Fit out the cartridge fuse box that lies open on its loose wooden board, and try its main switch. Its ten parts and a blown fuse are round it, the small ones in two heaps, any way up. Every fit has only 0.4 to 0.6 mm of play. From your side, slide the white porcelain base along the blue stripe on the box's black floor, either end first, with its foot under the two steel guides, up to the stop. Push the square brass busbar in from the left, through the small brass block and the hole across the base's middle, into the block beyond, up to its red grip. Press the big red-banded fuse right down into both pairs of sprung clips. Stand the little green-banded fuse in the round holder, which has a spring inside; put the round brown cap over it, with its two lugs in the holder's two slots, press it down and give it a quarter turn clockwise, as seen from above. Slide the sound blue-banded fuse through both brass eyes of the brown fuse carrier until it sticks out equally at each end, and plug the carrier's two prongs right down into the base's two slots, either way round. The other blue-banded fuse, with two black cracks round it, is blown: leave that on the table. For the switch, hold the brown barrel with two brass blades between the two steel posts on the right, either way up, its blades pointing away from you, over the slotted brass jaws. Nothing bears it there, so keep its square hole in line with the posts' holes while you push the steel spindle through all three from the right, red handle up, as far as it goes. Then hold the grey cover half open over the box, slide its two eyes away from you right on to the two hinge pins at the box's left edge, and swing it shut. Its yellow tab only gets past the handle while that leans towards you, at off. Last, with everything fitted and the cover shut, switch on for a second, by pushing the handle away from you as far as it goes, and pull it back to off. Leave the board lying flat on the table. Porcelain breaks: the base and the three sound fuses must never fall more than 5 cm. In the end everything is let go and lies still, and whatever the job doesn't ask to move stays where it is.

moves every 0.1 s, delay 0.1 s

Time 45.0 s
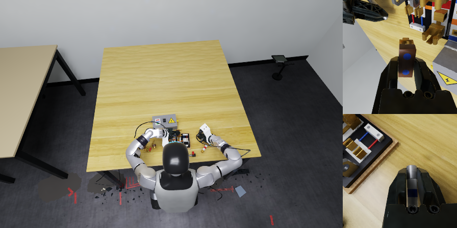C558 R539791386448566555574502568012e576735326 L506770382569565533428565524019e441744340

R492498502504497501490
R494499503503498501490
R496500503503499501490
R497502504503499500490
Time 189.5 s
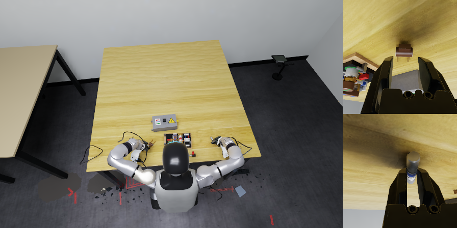C558 R568798380475587543412498453012e577729325 L455788367521592533415501552034e427717324

R500500499500500500490
hold
hold
hold
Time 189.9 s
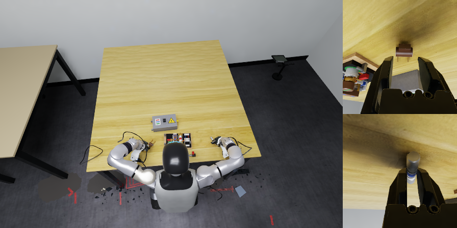C558 R568798380475587543412499452012e577728325 L455788367521592533415501552034e427717325

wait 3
R498496499 L502509503499500501500
R496492498 L505518507498500502500
R489493496 L505520510
R481495496 L503516511
R481499497 L502511510
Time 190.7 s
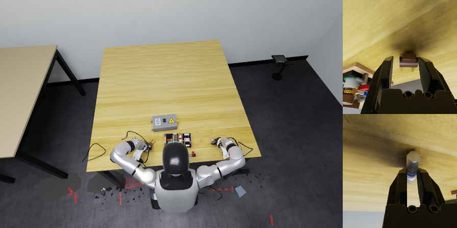C558 R567797377477588541412499453012e577727323 L457794367520593529416502554034e430719329

R486500501 L502508509
R493500504 L502504507
R495501503 L501502506
R496501502 L501500505
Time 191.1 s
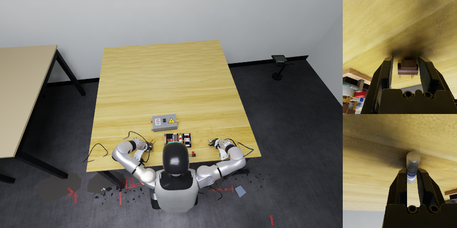C558 R564798376477587543412499453012e577727323 L457797369520593530415501553034e431721332

R496501502 L500499504
R496501501500499501515 L500499502
R496501501500499501515 L500499502
R496501501500499501511 L500499502
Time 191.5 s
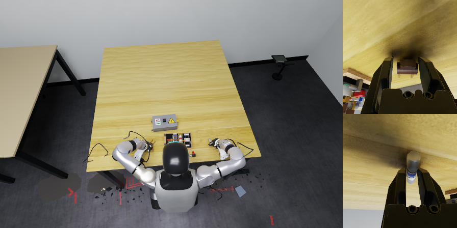C558 R563798377477587544412500453019e577727323 L457798370520593530415501553034e431721332

R497501500 L500499502
R497501500
R498501500
hold
R500496497 L500500500500500500475
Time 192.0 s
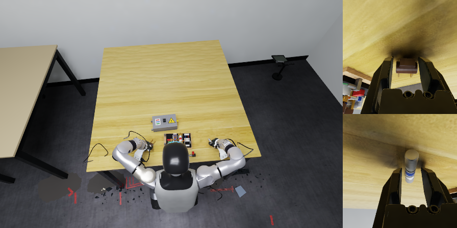C558 R563798377476587544412499453025e577727323 L457797370520593531415501553034e431721332

R502492495 L500500500500500500475
R503490495 L500500500500500499486
R502488499 L500500500500500499490
R502487501 L500500500500500500490
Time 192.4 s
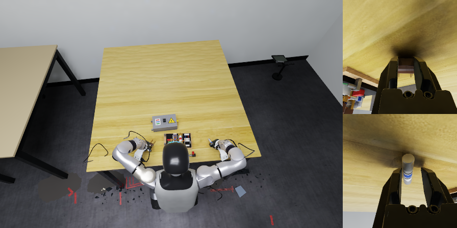C558 R563797374476588541412498453025e578726321 L457797370520593531415501553020e431721332

R502487502 L500500500500500500490
R502487502503500499500
R502487502503500499500
R502488502503499499500
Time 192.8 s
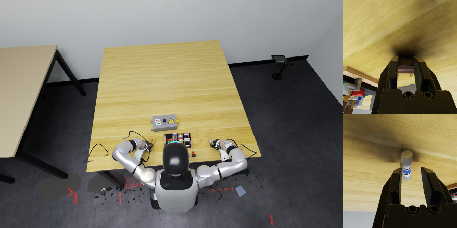C558 R564795373476588541412497453025e578725320 L457797370520593531415501553020e431721332

R502491504503499499500
R501493505503499499500
R501493506503500499500
R501493506503500500500
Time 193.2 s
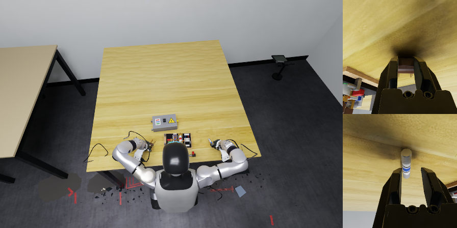C558 R564794372476588541412497453025e578724319 L457797370520593531415501553020e431721332

R501494506503500500500
R501496504
R501497504
R501498503
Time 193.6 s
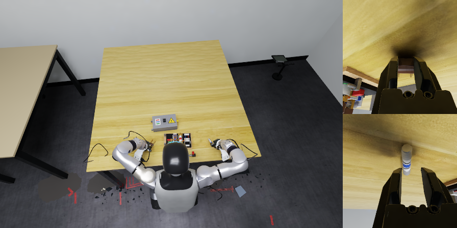C558 R564793373475587542412498453025e578724318 L457797370520593531415501553020e431721332

R501499501
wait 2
R499497499498504501507
R498494498495508503507
R493492494489516507500
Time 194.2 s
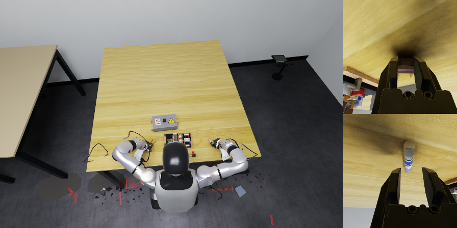C558 R564791374476587543411498454029e578723318 L457797370520593531415501553020e431721332

R489493491486521511500
R486494488483526513500
R483495486481528513500
R480495485480529514500
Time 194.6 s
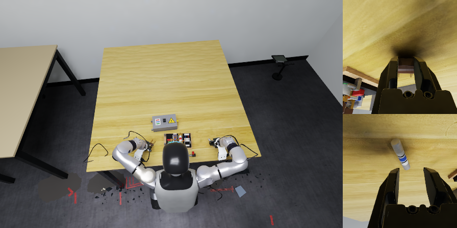C558 R563789372478590537404487475031e578722319 L457797370520593531415501553020e431721332

R479495485481529515500
R478496485481529515500
R477497485481529515500
R478498485481529515500
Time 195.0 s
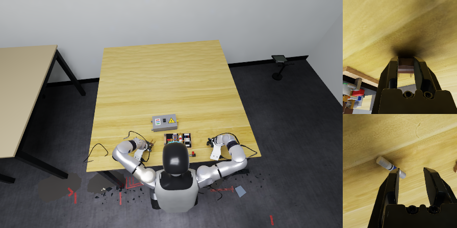C558 R557787367477594524406472518031e577722321 L457797370520593531415501553020e431721332

R478497486481530515500
R477498485481529515500
R476498485481529515500
R477499485481529515500
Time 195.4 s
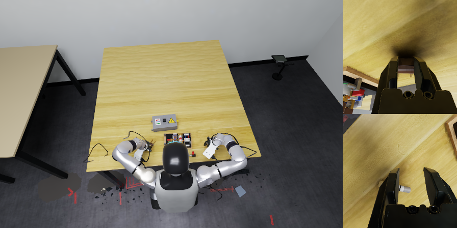C558 R551786363470594514424467556031e577722321 L457797370520593531415501553020e431721332

R477500485481530515500
R479501485480530515500
R479502484480530514500
R480503485480529514500
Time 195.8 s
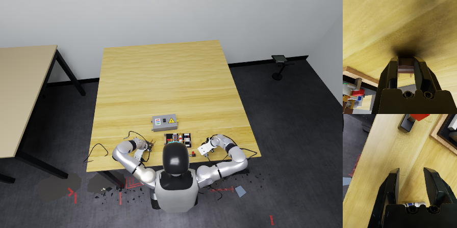C558 R545786359459591507453473584031e578722320 L457797370520593531415501553020e431721332

R480504484480529514500
R483506487482526513500
R485507489484524512500
R490507492488518509500
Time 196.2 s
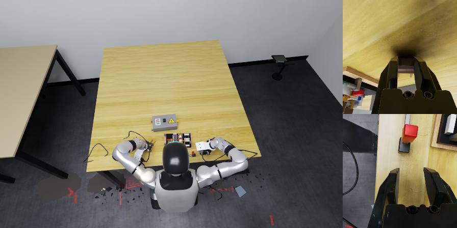C558 R540787355450586504487487598031e578723319 L457797370520593531415501553020e431721332

R491506493490513507500
R493504495494507505500
R494503496496503503500
R496501496497501502500
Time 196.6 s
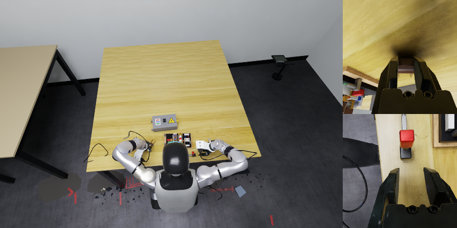C558 R538789354446584505502495600031e578723319 L457797370520593531415501553020e431721332

R496501496497500502500
R496501496498500502500
R496500496
R497500497
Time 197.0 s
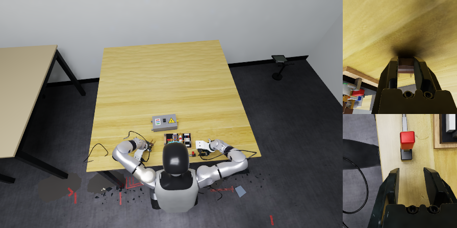C558 R538789353445583504502496600031e578723319 L457797370520593531415501553020e431721332

R498500497
hold
hold
hold
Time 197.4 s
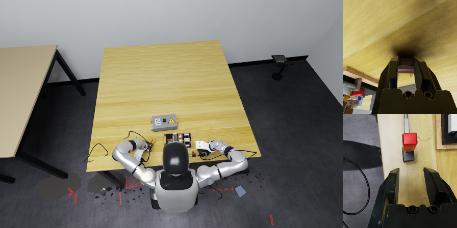C558 R537789353444583504502497600031e578724320 L457797370520593531415501553020e431721332

hold
R496503499499498501500
R492507499498497502500
R491511500498497502500
R493512502
R496508502
